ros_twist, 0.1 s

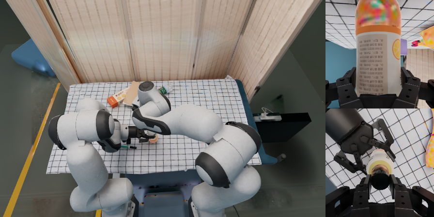R 402 60 230, 0 0 -100, 87 -50 0, 27. L 403 59 113, 13 -95 -28, 99 13 0, 60. Camera -163 -13 1219, 56 0 -83, -1 -100 -1

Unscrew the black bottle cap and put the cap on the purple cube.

right_twist: {linear: {x: -0.004, y: 0.002, z: 0.076}, angular: {x: -0.06, y: 0.02, z: 0.04}}
right_gripper: {position: 0.000}
left_twist: {linear: {x: -0.006, y: 0.008, z: -0.015}, angular: {x: 0.00, y: 0.00, z: 0.00}}
left_gripper: {position: 0.021}
